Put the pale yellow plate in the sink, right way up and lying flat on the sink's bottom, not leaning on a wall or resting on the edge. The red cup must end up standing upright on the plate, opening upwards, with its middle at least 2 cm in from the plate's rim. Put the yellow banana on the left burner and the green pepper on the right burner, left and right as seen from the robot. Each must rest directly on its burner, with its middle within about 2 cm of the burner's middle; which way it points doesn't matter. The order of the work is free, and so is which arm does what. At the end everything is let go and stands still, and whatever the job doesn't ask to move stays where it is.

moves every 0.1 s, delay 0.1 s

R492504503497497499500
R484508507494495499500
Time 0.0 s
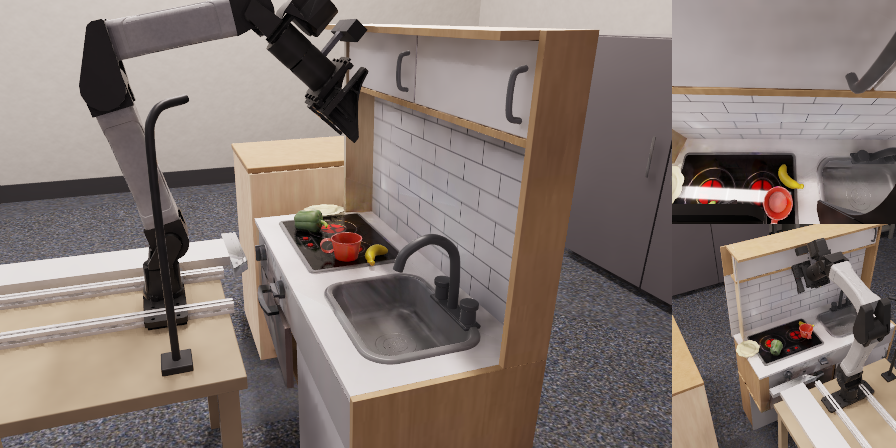C521 R506550486571567520529498404074

R472516511489491498500
R465526512485489499500
R474526505485492500500
R476527504484492499500
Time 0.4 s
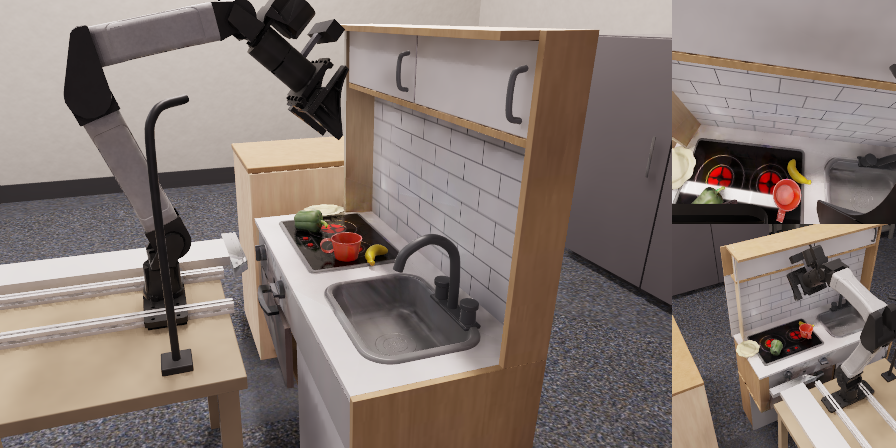C521 R497551492572565524539491409074

R473529506482491499500
R475528505484492500500
R479529507482492499460
R481533510480492499460
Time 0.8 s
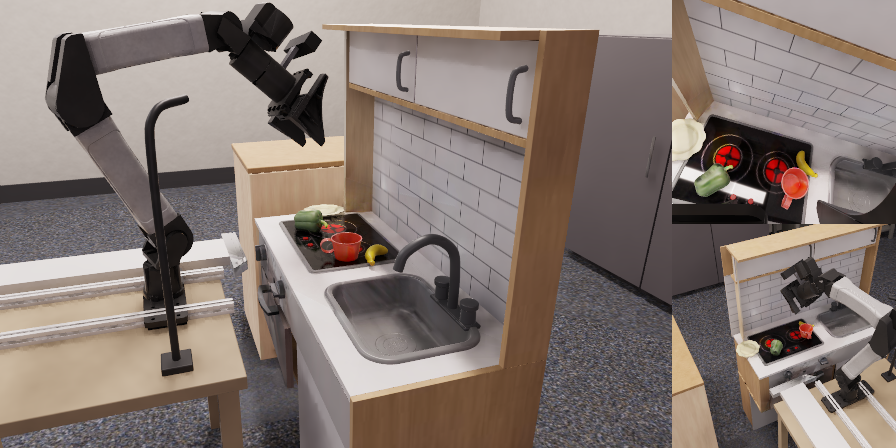C521 R489556497571566524549478416067

R484532509482493499460
R487532510482493498478
R488534515481492497500
R489532514482492499500
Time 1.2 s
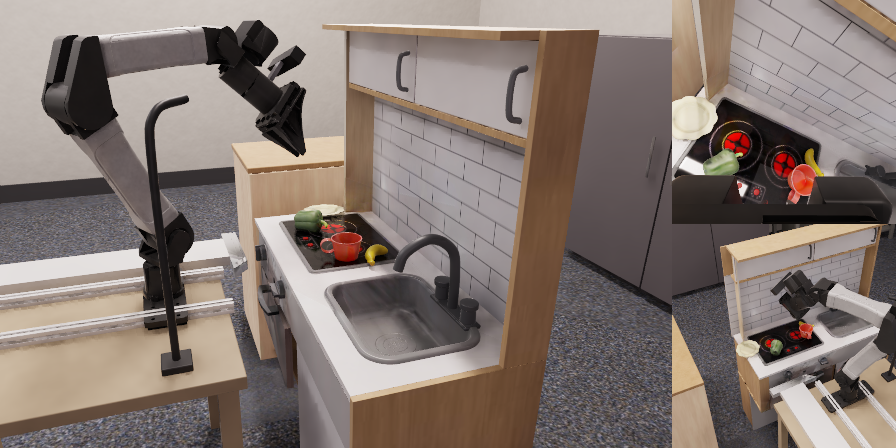C521 R483563504570567524558466426016

R489535514480492499500
R489535516480491497500
R489532514482492497500
R488534513480492497500
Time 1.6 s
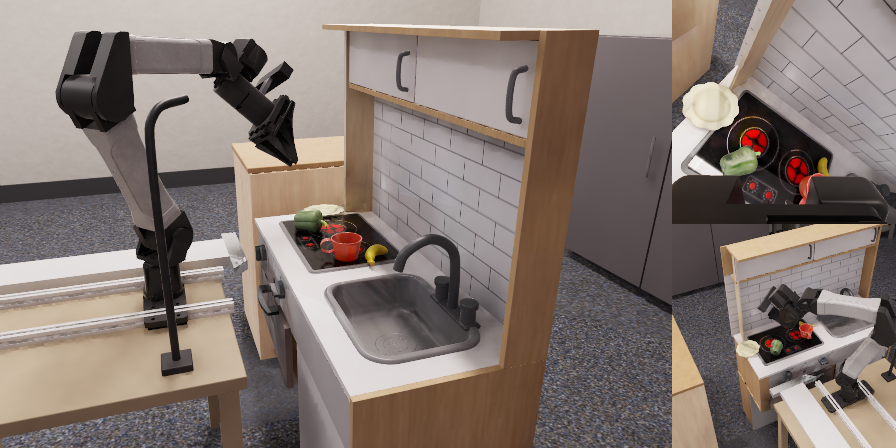C521 R479570513569568523565455439015

R488533516480491496500
R490531514482491497500
R489531515481491496500
R489529519481490495500
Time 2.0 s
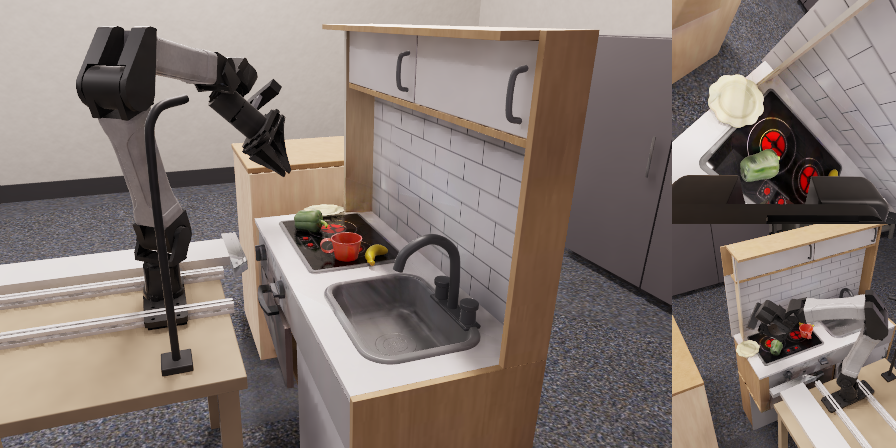C521 R475577521569569521569445453015

R490526517483490496500
R494526519483489496500
R497525523482488494500
R498522519484490495500
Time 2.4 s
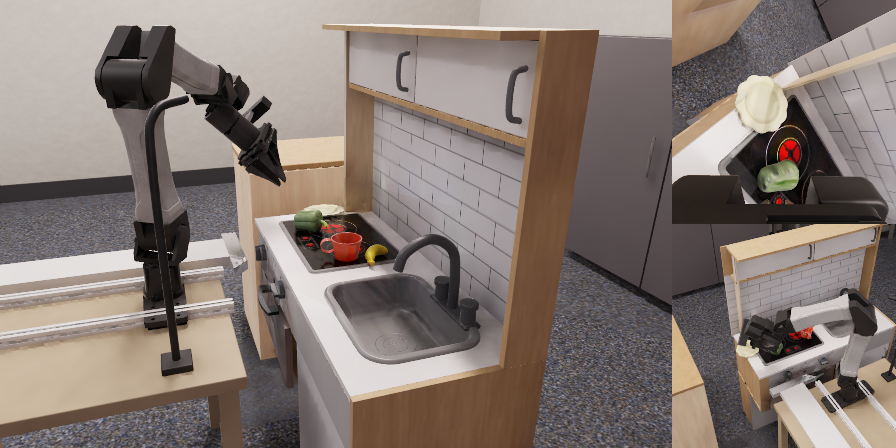C521 R471585529570569519571437469015

R503521522483489495500
R510517527484488494500
R510514526485489495500
R510519522483488496500
